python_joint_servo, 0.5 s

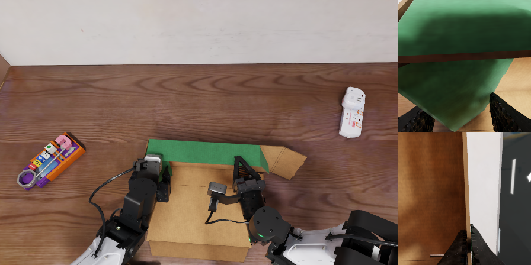R joints 60 86 9 77 47 -89, 270 -57 171, 98 19 0, 0 0 100, 3. L joints -28 56 8 19 -16 -10, 281 166 95, 88 -11 -46, -13 -99 0, 49. Camera -13 41 818, 50 1 -87, 0 -100 -1
right.servo_j([1.039, 1.501, 0.161, 1.340, 0.820, -1.558])
right.gripper.move(0.003)
left.servo_j([-0.494, 0.979, 0.142, 0.323, -0.282, -0.176])
left.gripper.move(0.049)

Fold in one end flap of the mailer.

right.servo_j([1.047, 1.496, 0.157, 1.341, 0.793, -1.558])
right.gripper.move(0.000)
left.servo_j([-0.495, 0.963, 0.170, 0.330, -0.381, -0.203])
left.gripper.move(0.048)
